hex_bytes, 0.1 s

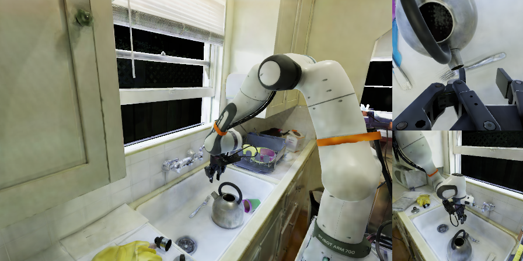R 116 548 935, -3 100 7, -84 1 -54, 44. Camera 621, 1 28 96, 100 -2 0

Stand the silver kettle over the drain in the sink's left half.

89B74E7CB7F484170C819
